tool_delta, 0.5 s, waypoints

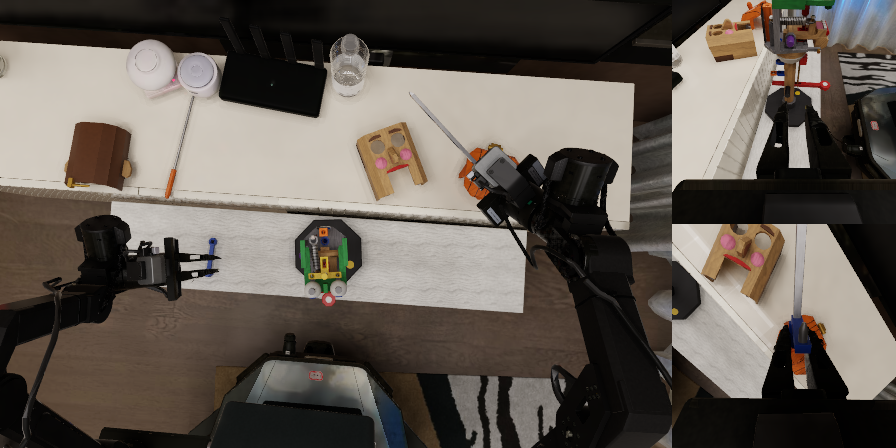R 240 671 114, -32 78 53, 69 -19 70, 11. L -215 737 -35, 96 26 8, 9 0 -100, 17. Camera 870, -1 100 5, 100 1 0

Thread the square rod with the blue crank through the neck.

R564451482506521460489 L500500500500500500499
